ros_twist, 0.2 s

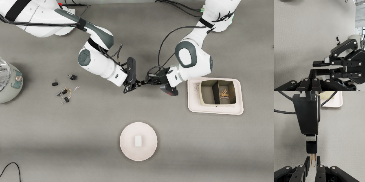R 472 5 131, -1 57 -82, 100 1 0, 18. L 468 37 140, 1 -82 -58, -1 -58 82, 2. Camera 835 42 1035, -34 -4 -94, -1 100 -4

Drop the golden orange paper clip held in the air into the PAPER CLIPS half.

right_twist: {linear: {x: -0.002, y: -0.031, z: -0.014}, angular: {x: -0.03, y: 0.00, z: 0.02}}
right_gripper: {position: 0.028}
left_twist: {linear: {x: -0.002, y: 0.041, z: 0.017}, angular: {x: 0.02, y: 0.00, z: 0.00}}
left_gripper: {position: 0.000}
